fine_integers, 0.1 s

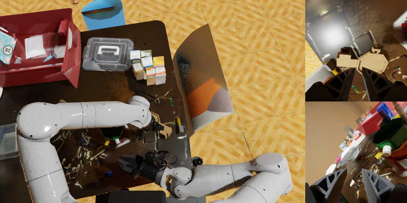R 220 99 188, 36 92 -15, 57 -35 -74, 27. L 380 -14 142, 9 -18 -98, 36 92 -14, 23. Camera 69 -40 1194, 38 2 -92, 1 -100 -1
21962,9851,18774,-17667,-3114,-8036,2707,37999,-1444,14200,5474,29569,-2463,2318

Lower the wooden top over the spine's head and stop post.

21961,9849,18773,-17664,-3116,-8034,2685,38231,-4834,9338,7128,29613,-3680,2308
